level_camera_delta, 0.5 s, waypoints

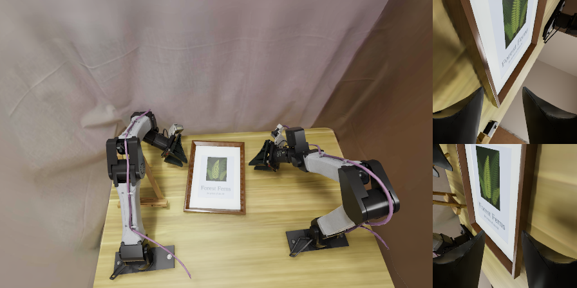R 132 842 402, -78 56 28, 58 82 -3, 42. L -160 853 424, 83 51 -23, 51 -86 -5, 45. Camera 917, -2 86 51, 100 3 0

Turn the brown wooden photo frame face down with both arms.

R485552496496498499499 L507541480497497500499
